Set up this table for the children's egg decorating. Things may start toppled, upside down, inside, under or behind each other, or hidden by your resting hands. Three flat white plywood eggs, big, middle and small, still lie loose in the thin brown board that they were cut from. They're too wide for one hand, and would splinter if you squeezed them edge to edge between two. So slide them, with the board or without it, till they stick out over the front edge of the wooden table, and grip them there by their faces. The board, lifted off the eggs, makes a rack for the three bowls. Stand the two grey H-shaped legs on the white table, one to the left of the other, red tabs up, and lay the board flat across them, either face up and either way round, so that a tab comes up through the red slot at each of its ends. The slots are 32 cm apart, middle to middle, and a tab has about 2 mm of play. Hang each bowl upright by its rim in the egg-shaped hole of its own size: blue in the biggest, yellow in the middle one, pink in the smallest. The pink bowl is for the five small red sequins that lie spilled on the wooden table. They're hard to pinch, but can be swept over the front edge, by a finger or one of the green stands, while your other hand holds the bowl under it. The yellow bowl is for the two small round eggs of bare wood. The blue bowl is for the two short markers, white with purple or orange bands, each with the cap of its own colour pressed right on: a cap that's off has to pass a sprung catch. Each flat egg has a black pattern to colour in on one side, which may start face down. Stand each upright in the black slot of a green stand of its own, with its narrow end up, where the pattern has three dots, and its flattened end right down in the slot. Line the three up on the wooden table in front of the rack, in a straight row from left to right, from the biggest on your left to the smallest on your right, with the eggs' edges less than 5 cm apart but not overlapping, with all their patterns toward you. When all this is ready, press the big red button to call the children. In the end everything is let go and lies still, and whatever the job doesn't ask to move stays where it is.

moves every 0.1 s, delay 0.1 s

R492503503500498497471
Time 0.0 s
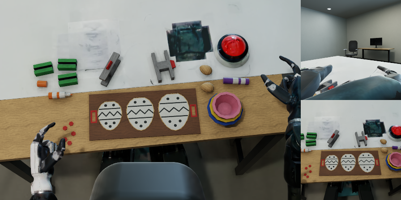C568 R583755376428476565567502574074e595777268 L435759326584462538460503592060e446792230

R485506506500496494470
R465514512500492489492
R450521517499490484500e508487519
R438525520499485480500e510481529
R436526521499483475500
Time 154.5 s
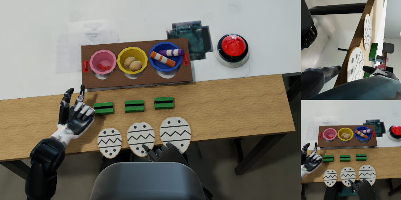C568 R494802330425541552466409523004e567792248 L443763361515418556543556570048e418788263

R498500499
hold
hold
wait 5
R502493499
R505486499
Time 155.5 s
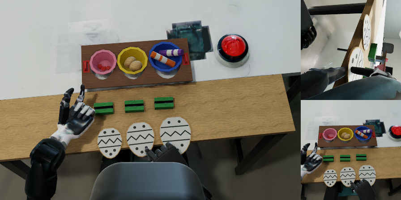C568 R493802330425541551466409523003e567792249 L443763361515418556543556570049e417787263

R504471500503500498500 Le485494501
R503463502507499496500 Le479492501
R503451509518496492500
R503446516525494487500
R502445522529494485500
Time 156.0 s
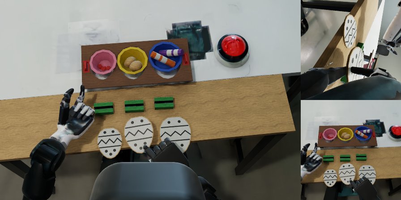C568 R493784331428541556454412504003e573789254 L443763361515419556543557570049e412785263

R499446524530494484500 Le486493502
R495454526529494483500e520477561 Le484492502
R492458527530493483500e516473563
R488463530530494482500 L507501503500501501500
R487465533530495483500 L515502506500501502500
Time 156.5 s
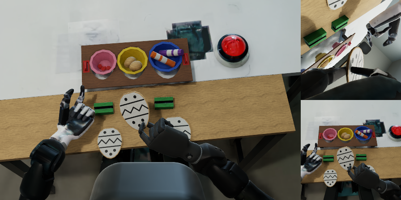C568 R491765344434531568431439461003e580780278 L444764360516419556543557570049e410784264

R482471535529496483500 L527505509500502504500
R479475538529496483500 L536508510499502504500e516502518
R479479536526497485500 L542509511499503504500e520503519
R481481534522498487500 L543508512500503504500
R485487523515499491500 L540507511500503503500
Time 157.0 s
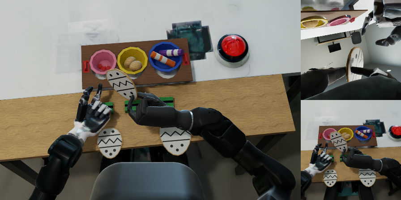C568 R483757361438519576421484440003e578768300 L460768365524421556541560568049e416785270

R490490515510499495500 L537507509500503503500
R494494506505499498500 L525505507500502503500
R497498502 L516503505
L507500503
L502500502
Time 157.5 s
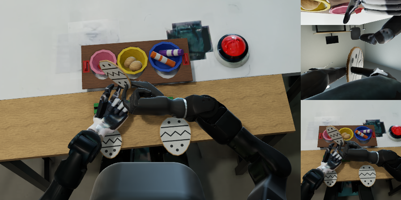C568 R481754365439515578421493439003e575763306 L471770367528422556541562567049e423786274

hold
hold
hold
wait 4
L501493501502497503500
L501487502504494506500
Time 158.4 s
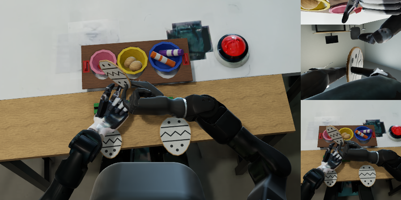C568 R480754364439515578421493439003e575763306 L470770368529422556537563569049e425786275

L503479502506493506500
L502476503507493506500
L502476502504496503500
L501478502
L500481502
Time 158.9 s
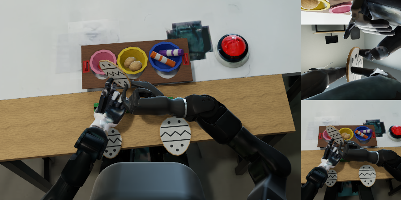C568 R480754364439515578421493439003e575763306 L471761369530421553525560576049e427785278

L498484502
L499492501500500499488
L500497501500500499488
L501500501500500499482
L501500501500500499488
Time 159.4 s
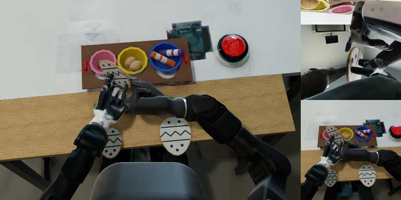C568 R480754364439515578421493439003e575763306 L471757370530420552526559576032e428784281

L501499502500500499484
L502499502500501499488
L502499502500501500482
L501500502500500500486
hold
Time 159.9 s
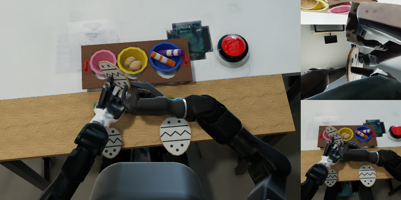C568 R480754364438515577422493438003e575763306 L471757371530420552526559576000e428784281

hold
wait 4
R501500501500500500530
R501500501499500500530
R500500500500500500517
R500499499500500500505
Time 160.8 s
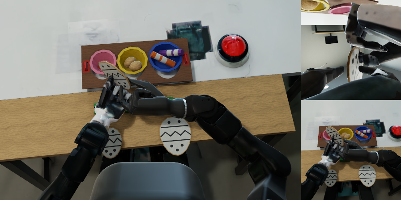C568 R480755364438515577421493439025e575763306 L471757371529420552526559576000e428784282

hold
hold
hold
R508499495
R517499491499500500500
R530503485493501503507 L500499499504498503500
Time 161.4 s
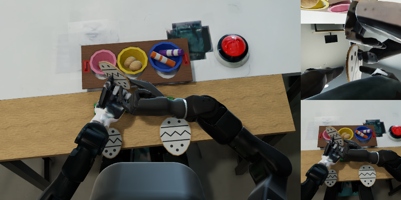C568 R482753362438514577422493438025e578764303 L471757371529420552526559576000e428784282

R539508480487502505507 L499498498507497506500
R546519473477504510505 L500491498515493511500
R550527468469505514500 L500483498522490516500
R550535465466506516500 L506479493529489523500
R548538466465506517500 L508476489535488529500e512504496
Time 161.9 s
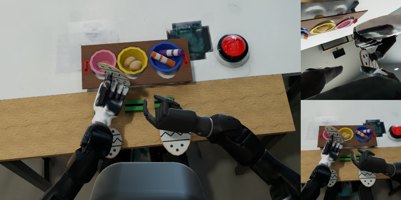C568 R502758350437530572425453453028e592770285 L471747369545415527501530595000e430784281

R546538465465506519500e527513437 L516478486535490533500e512504497
R545538465467506519500e525507438 L520483484533490533500
R544538466468506519500 L525487483531491536500
R542537466468506520500 L530489484530492539500
R537533471473506517500 L531494485529493541500e494493511
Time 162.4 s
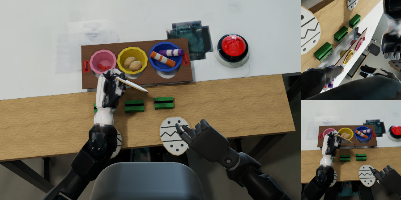C568 R522772335428541557450413499029e601775259 L483738359589456494487461591000e430783283

R531530474478506514500 L533499486528494543500e492492511
R521520482485504510500 L529509491524492543500
R513513488490503507500 L529514493522491545500
R506506493495501503500 L524520498520490546500
R502502496e506495501 L521523500519489546500
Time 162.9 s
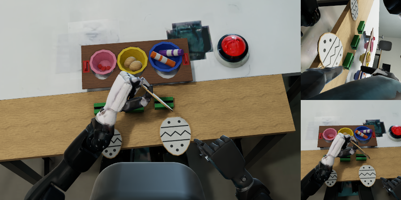C568 R531780328425541552465409523029e603774244 L500745354592538506525429566000e424778290

R501500498e506495504 L513527506517487546500
L508528508516485546500
R500498500 L501529511514482545500
L498527512513481543500e510493514
L491525513513478542500e518499510
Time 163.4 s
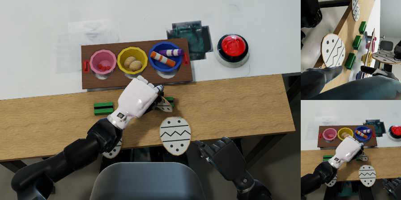C568 R532781327425542551465409523029e605773244 L501763360523586545560451563000e420770298

L487525514511476538500
L487520509510478533500
L486516508510479529500e527509499
L489511505508483522500e527516491
L491514501504486516500
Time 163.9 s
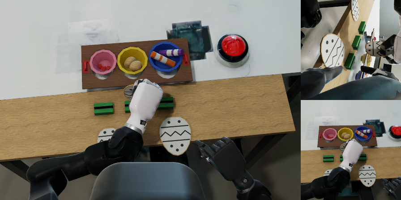C568 R532781327425542551465409523029e605773244 L492772367453568557553470579000e429771301

L494511500502491510500
L497507500501494506500e514513487
Re503497504 L499503500501497503500e511512488
Re503497504 L501505498
L500503499
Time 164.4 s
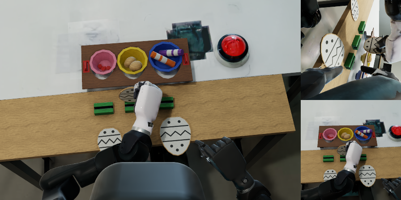C568 R532781327425542551466409523029e605773245 L490775367441561553547473584000e435776297

hold
hold
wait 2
L500507498500499502500
L499513496499498504500
L501515496498499503500
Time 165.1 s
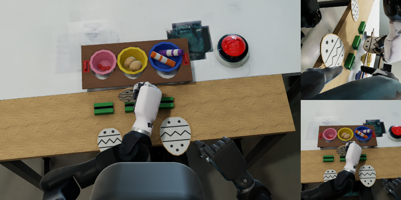C568 R532780327425542551465409523029e605773245 L489777367438559552547474584000e436777295

L502511498e510513483
L502505499e509512484
L501506497
L500503499
hold
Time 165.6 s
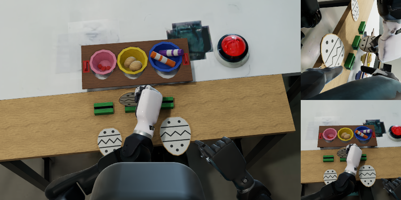C568 R532780327425542551465409523029e605773245 L489780366438559552547476585000e438780292

hold
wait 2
L500501500
L500502501
L500503501
L500503501e507507490
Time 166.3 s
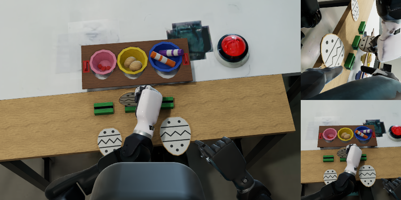C568 R532780327425542551465409523029e605773245 L489781366437559552547476585000e439780291

L501506500e509509486
L501512498
L500513498
L500511499
L500506499e505505491
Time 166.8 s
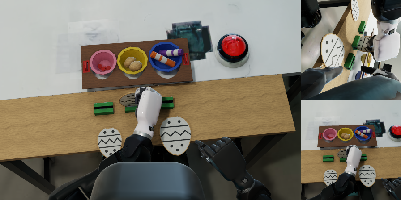C568 R532780327425542551465409523029e605773245 L489784367438559552547476585000e441783287

L501503499e505505492
L501502499
hold
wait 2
L500500499501501500534
L500500499501501500534
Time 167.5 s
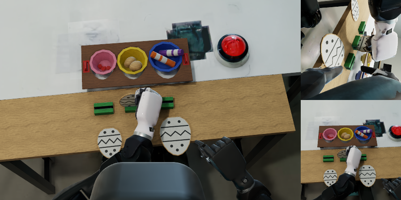C568 R532780327425542551465409523029e605773245 L490785366438559552548475584012e442784285

L499501500500500500520
L500500500500500500505
hold
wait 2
L503496497
L507491494
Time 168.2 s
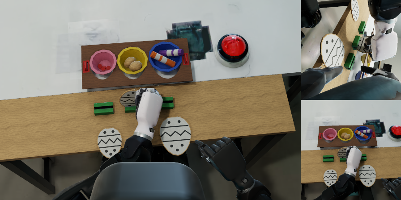C568 R532780327425542551465409523029e605773245 L490785366438558552547475584030e443784285

L514484493500500499521
L519479494499501498521
L511482494493505491510
L501488495486509484500
L487488492480512474500
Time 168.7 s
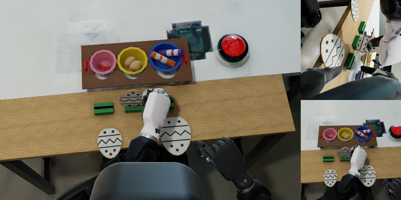C568 R532780327425542551465409523029e605773245 L496779361450572548552480583047e443783286

L482486489476514467500
L476481488476512460500
L473483488475510456500
L470481490477506453500
L469480492478502452500
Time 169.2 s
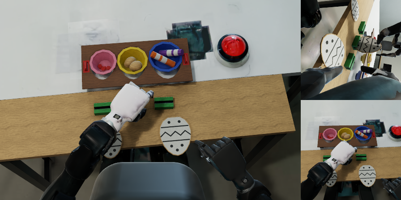C568 R532780327425542551465409523029e605773246 L489769354529595510557475578047e432784283

R490503500500498500500 L467482494478498451500
R480506499501497500500 L465484496478495451500
R459511496501494501500 L463486499477492450500
R442516493501491502500 L463488500476491450500
R429520492500489503500 L461490501476490450500
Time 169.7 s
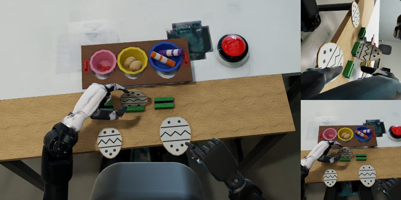C568 R519785326422541546464409519029e598778250 L472757352593534485525471592048e433788272

R424520493500489503500 L460492502476489451500
R423519494501489503500 L459497504474488452500
R424518495501489503500 L458500504473488452500
R435516498500491502500 L459504504472490454500e417495469
R444513500500493502500 L461523501466496464500e420490475
